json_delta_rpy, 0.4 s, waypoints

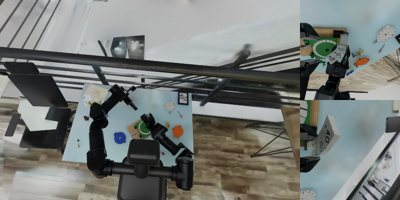R 432 -3 108, 73 20 -66, 53 -77 35, 34. L 467 121 214, -41 -65 -64, -57 -37 74, 42. Camera 72 -22 1427, 37 1 -93, 8 -100 2

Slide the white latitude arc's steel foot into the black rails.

{"right": {"position": {"x": -9.3, "y": 13.9, "z": 0.0}, "rotation": {"roll": 0.6, "pitch": 0.7, "yaw": 0.4}, "grip": 0.00}, "left": {"position": {"x": 0.1, "y": -0.9, "z": 0.0}, "rotation": {"roll": -0.2, "pitch": -0.2, "yaw": 0.1}, "grip": 0.41}}
